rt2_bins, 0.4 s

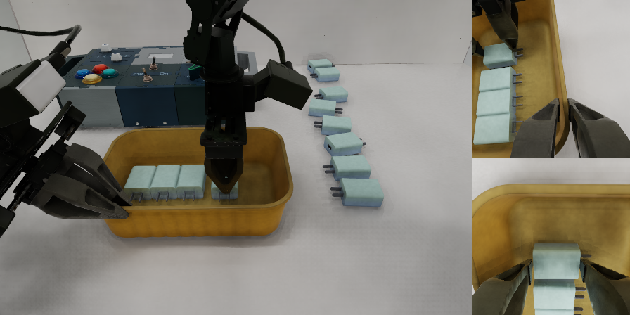R 241 16 33, 1 0 -100, -100 -2 -1, 47. L 144 126 58, 3 -73 -69, -99 9 -13, 7. Camera -101 -9 310, 80 2 -60, 1 -100 -2

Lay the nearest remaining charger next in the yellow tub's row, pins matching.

0 128 128 128 128 128 128 117 128 128 128 128 128 128 255
